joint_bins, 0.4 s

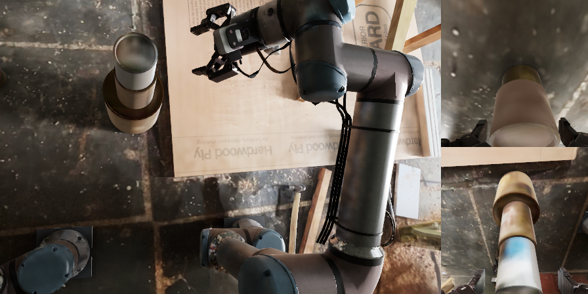R joints 87 -90 74 -71 -51 -93, 480 -28 494, 0 64 -77, -100 0 0, 87. L joints 114 -59 95 -120 -124 101, 567 541 78, 15 -55 -82, 96 26 1, 88. Camera 185 97 1118, 14 -27 -95, -3 -96 27

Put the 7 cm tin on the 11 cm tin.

128 128 128 128 128 128 255 127 130 130 125 127 127 139
